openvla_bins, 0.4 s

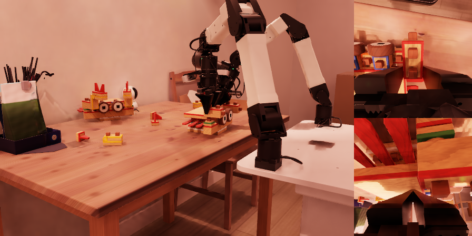R 149 -43 1357, -42 81 -41, 79 11 -60, 0. L 114 -28 1229, 0 98 21, -48 18 -86, 31. Camera 334, 0 -98 -21

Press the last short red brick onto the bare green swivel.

128 128 128 128 128 128 0 128 131 129 128 128 128 53
